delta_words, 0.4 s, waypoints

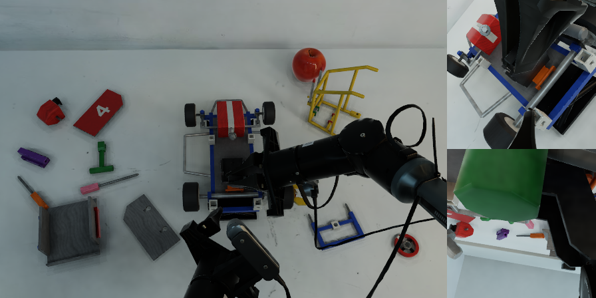R 21 555 285, -80 60 8, 4 18 -98, 10. L 13 553 193, 23 53 82, 64 54 -54, 70. Camera 684, 0 85 53, 100 0 0

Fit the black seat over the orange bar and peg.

R right 1 down 6 near 1 cw 1 close 10 L right 0 open 1
